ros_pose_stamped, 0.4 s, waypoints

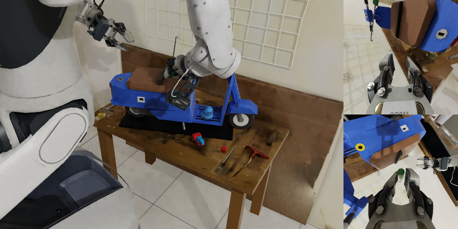R 358 -99 254, 12 84 -53, -70 46 55, 16. L 369 154 266, 44 -71 -55, -50 32 -81, 33. Camera -219 -780 684, 54 64 -55, 76 -65 0
right_pose: {position: {x: 0.3580, y: -0.0995, z: 0.2544}, orientation: {x: -0.304, y: 0.822, z: 0.423, w: 0.232}}
right_gripper: {position: 0.0160}
left_pose: {position: {x: 0.3694, y: 0.1544, z: 0.2663}, orientation: {x: -0.346, y: 0.810, z: -0.468, w: 0.070}}
left_gripper: {position: 0.0328}

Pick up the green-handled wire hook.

right_pose: {position: {x: 0.3625, y: -0.0823, z: 0.2678}, orientation: {x: -0.183, y: 0.831, z: 0.493, w: 0.183}}
right_gripper: {position: 0.0012}
left_pose: {position: {x: 0.3879, y: 0.0934, z: 0.2772}, orientation: {x: -0.234, y: 0.822, z: -0.520, w: 0.018}}
left_gripper: {position: 0.0322}
